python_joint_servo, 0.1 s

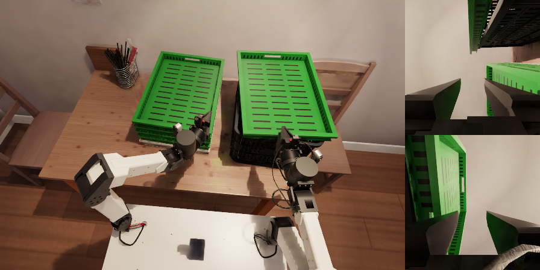R joints 7 33 35 -1 1 89, 286 -264 345, 99 12 -2, 2 1 100, 37. L joints -51 88 53 35 -28 -89, 362 -10 299, 92 -39 -3, -2 3 -100, 35. Camera -177 -16 1004, 54 3 -84, 8 -100 2
right.servo_j([0.127, 0.579, 0.603, -0.021, 0.012, 1.554])
right.gripper.move(0.037)
left.servo_j([-0.892, 1.542, 0.920, 0.614, -0.482, -1.551])
left.gripper.move(0.035)

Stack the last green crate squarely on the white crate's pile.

right.servo_j([-0.052, 0.521, 0.560, -0.010, -0.169, 1.564])
left.servo_j([-1.024, 1.597, 0.966, 0.642, -0.681, -1.555])
left.gripper.move(0.037)
